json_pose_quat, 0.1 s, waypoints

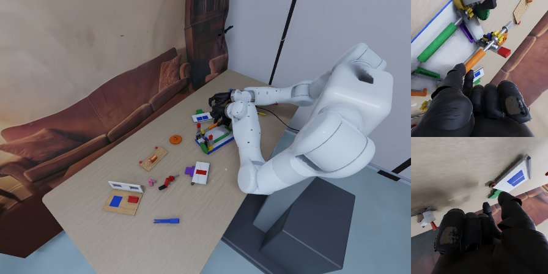R 611 -215 45, 33 81 -49, -90 43 11, 30, tips 6 -129 190, 5 -168 192, -6 -136 119, 4 -135 105, 26 -135 103. L 461 -40 111, 0 0 -100, 95 -31 0, 12, tips 22 141 187, 22 164 183, -2 143 106, 14 142 90, 39 133 86. Camera 75 610 843, 39 -54 -75, -81 -59 0
{"right": {"position": [0.611, -0.215, 0.045], "rotation": [0.400, -0.435, 0.744, 0.310], "gripper": 0.030, "thumb": [0.006, -0.129, 0.190], "index": [0.005, -0.168, 0.192], "middle": [-0.006, -0.136, 0.119], "ring": [0.004, -0.135, 0.105], "little": [0.026, -0.135, 0.103]}, "left": {"position": [0.461, -0.040, 0.111], "rotation": [0.000, 0.808, 0.589, 0.001], "gripper": 0.012, "thumb": [0.022, 0.141, 0.187], "index": [0.022, 0.164, 0.183], "middle": [-0.002, 0.143, 0.106], "ring": [0.014, 0.142, 0.090], "little": [0.039, 0.133, 0.086]}}

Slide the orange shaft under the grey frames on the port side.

{"right": {"position": [0.611, -0.215, 0.044], "gripper": 0.029}, "left": {"position": [0.461, -0.043, 0.105], "rotation": [0.003, 0.808, 0.589, 0.002], "gripper": 0.000, "index": [0.022, 0.165, 0.183]}}
